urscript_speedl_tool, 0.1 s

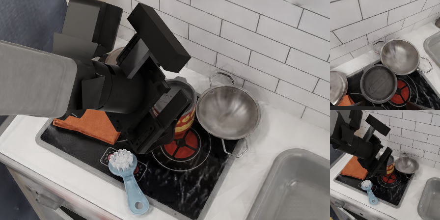R -16 630 356, 63 71 32, 50 -5 -87, 74. Camera 676, 0 86 51, 100 0 0

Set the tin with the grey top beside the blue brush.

speedl(in_tool([0.005, -0.005, 0.042, 0.00, 0.07, 0.01]), a=5)
rq_move(1)
